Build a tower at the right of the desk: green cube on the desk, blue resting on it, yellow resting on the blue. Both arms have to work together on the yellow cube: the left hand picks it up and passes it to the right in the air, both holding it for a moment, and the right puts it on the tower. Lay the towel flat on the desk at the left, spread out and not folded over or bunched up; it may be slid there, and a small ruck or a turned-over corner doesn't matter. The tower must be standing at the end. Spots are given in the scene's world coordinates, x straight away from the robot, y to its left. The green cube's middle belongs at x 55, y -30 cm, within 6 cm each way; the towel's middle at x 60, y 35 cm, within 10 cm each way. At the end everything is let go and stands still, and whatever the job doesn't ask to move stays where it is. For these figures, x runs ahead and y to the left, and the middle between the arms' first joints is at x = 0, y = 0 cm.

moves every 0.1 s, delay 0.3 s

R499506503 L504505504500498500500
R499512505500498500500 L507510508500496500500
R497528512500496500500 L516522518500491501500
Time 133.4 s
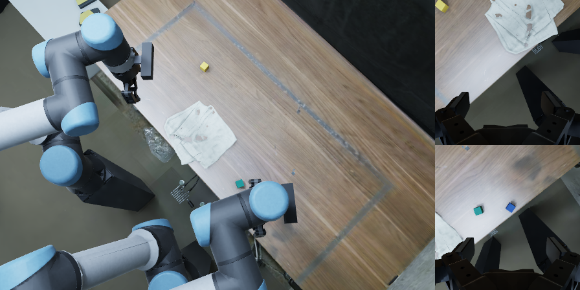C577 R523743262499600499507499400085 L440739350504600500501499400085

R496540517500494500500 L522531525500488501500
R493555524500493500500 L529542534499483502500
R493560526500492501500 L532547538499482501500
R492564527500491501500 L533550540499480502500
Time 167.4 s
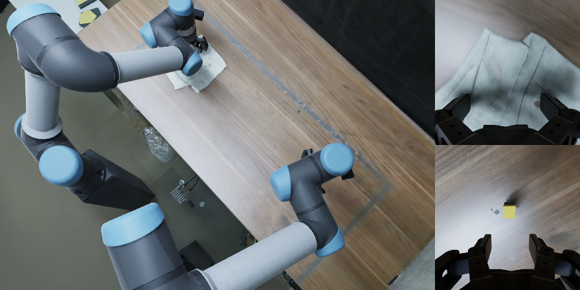C577 R568773289500600500523500403046 L470817422501600500596499472085

L497487505
L498468501
L499454501
L499442502
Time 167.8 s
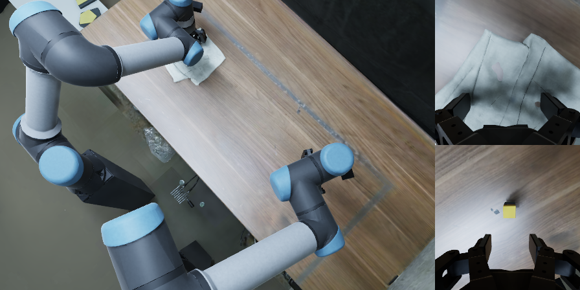C577 R568773289500600500523500403046 L469816428500600500596500472085

L499442502
L499454502
L500467501
L500483502
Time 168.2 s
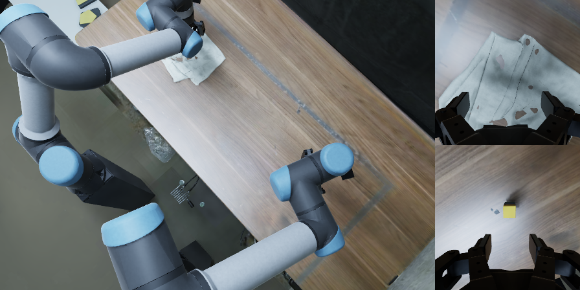C577 R568773289500600500523500403046 L468800428500600499596500472085

L500491502
L500496502
L499497501
L499497501
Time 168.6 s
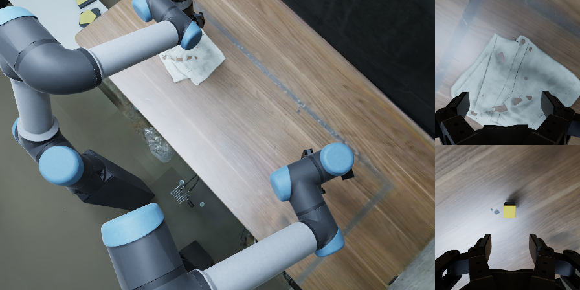C577 R568773289500600500523500403046 L469790428500600499596500472085

L499497501
L499497501
L499497501
L500498501
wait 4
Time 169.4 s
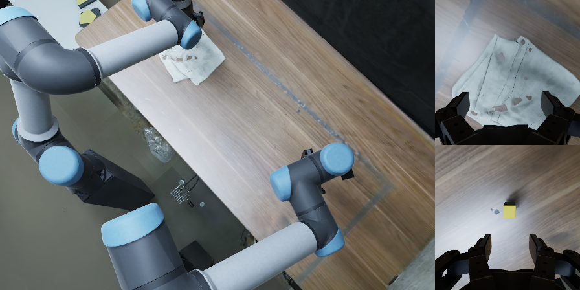C577 R568773289500600500523500403046 L468790428500600499596500472085

hold
hold
hold
hold
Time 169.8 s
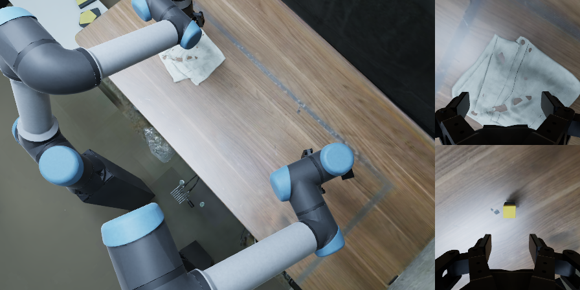C577 R568773289500600500523500403046 L468790428500600499596500472085

hold
hold
hold
hold
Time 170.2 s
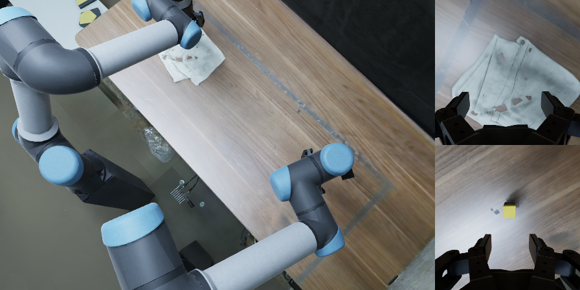C577 R568773289500600500523500403046 L468790428500600500596500472085

hold
hold
hold
hold
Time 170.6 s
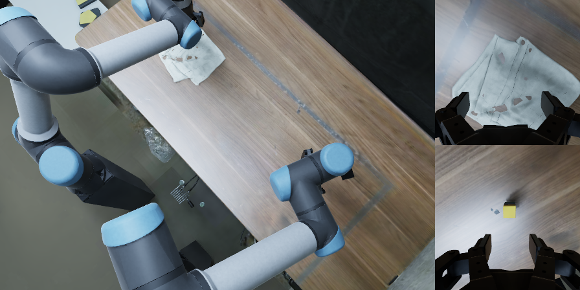C577 R568773289500600500523500403046 L468790428500600500596500472085

done
